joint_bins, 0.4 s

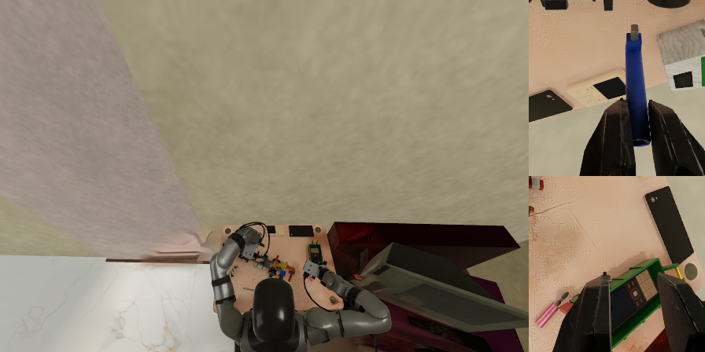R joints -71 -104 94 -39 45 12 -5, 264 -185 140, 64 32 -69, 76 -39 52, 28. L joints -118 41 -113 26 39 -54 -20, 361 70 151, 31 -11 -94, 39 92 2, 12. Camera -55 50 1145, 64 0 -77, 2 -100 2

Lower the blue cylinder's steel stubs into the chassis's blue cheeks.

128 128 128 128 128 128 128 91 136 151 124 95 134 145 123 0
